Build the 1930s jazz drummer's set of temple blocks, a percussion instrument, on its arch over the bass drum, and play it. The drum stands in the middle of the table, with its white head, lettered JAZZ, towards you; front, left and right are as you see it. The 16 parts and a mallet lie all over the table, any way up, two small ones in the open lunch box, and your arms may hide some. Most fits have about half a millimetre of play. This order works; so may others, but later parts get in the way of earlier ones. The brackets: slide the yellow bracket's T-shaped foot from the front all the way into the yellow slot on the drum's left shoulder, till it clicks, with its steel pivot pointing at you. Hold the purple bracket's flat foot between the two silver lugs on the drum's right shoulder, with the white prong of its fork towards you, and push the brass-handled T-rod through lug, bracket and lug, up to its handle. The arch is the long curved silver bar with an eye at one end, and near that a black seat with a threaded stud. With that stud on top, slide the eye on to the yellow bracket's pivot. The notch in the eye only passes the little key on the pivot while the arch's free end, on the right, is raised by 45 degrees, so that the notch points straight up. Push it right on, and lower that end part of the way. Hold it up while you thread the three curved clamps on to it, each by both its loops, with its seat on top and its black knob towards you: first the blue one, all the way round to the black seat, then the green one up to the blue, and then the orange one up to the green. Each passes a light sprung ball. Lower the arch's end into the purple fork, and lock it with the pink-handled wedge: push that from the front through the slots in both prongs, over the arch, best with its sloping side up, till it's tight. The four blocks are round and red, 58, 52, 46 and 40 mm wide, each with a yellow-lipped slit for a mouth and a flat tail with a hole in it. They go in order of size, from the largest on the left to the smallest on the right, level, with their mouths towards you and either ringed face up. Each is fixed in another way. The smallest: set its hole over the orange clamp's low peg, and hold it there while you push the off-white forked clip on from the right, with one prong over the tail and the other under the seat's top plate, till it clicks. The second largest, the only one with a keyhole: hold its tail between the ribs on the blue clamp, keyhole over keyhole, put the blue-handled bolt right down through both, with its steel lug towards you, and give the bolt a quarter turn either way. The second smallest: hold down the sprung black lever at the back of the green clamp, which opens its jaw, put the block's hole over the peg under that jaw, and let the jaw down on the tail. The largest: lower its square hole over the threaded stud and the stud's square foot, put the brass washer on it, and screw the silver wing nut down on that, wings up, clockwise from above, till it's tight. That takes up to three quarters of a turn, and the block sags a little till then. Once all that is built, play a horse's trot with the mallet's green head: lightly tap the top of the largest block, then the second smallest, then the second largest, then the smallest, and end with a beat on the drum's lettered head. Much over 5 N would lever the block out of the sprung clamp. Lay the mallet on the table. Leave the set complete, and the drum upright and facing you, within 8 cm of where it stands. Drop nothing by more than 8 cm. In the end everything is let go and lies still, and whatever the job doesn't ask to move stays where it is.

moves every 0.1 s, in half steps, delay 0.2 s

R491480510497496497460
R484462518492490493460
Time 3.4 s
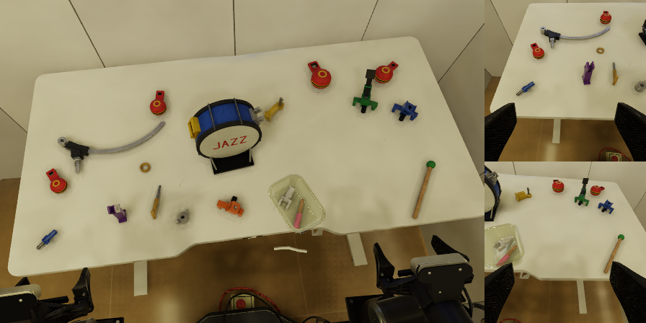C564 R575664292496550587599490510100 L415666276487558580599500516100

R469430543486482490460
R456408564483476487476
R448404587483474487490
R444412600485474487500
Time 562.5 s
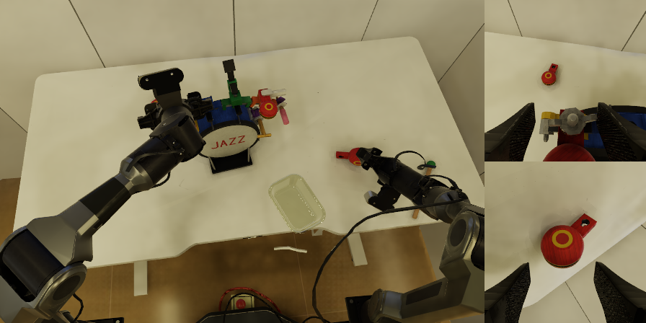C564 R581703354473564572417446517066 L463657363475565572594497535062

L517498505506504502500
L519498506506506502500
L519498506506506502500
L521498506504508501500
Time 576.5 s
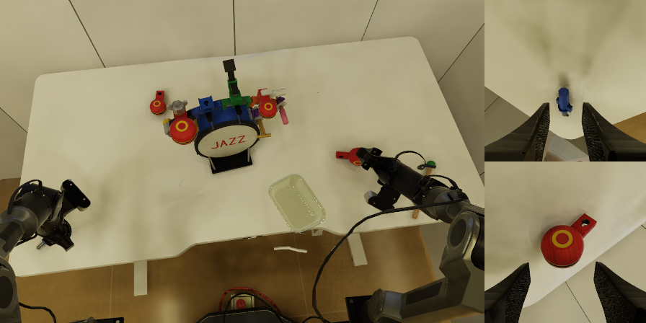C564 R581703354473564572417446517066 L386706306463593495571525434032

L496506507480494511500
L496508505480494511500
L497502503485496508500
L498496501493498504500
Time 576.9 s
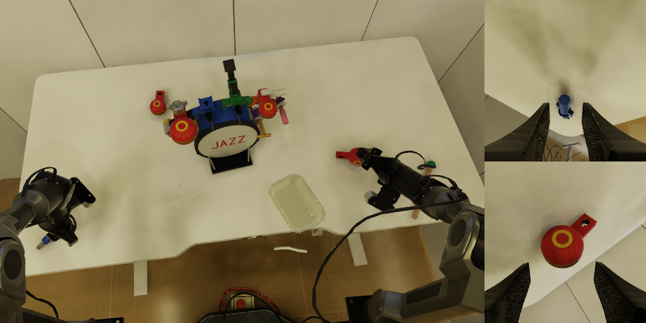C564 R581703354473564572417446517066 L386708307459590484572521434032

L498492501
L499492502
L499492502
L499492502
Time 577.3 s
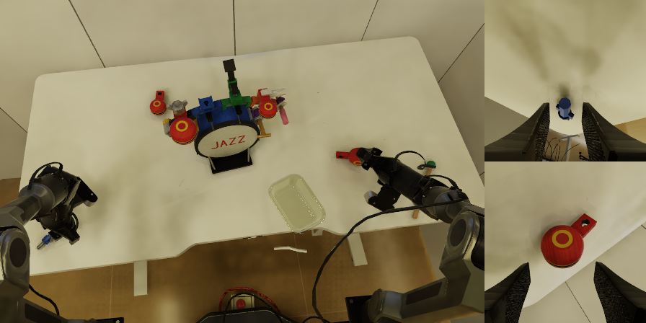C564 R581703354473564572417446517066 L386709307458589481572520433032

L499492502
L499492502
L500494500
hold
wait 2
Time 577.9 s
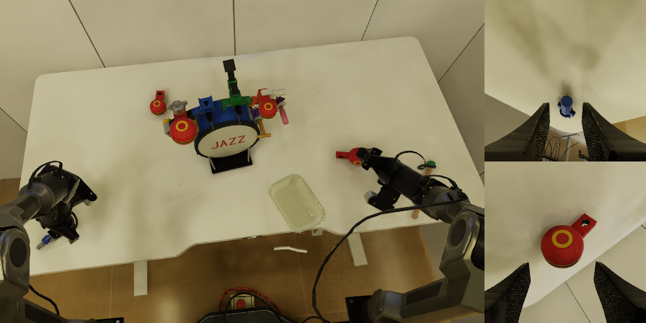C564 R581703354473564572417446517066 L385708307457588481572520434032

hold
R504498487499508504508 L498502499
R507494475496514507508 L496506499
R515490454494528515500 L493514496
R522488438491538518500 L489520495
R523488428490542522500 L486526492
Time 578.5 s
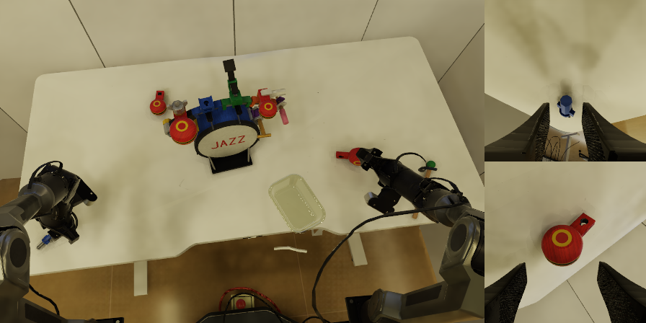C564 R581701351476564573420444522073 L385708307457588481572520433032

R524488426489546524500 L484530489
R527488437491546523500 L486526490
R530490448491544523500 L490522491
R540490478494546521500 L493516494
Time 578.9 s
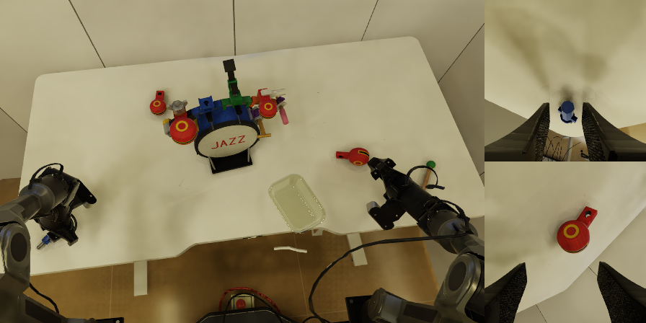C564 R585698339487565575435437543073 L383712307457588481571520433032

R545490503496546522500 L497512495
R549490516498546520500 L498510493500498500468
R552484528502546521500 L500510494500498500468
R550486529504546524500 L500508494500498500483
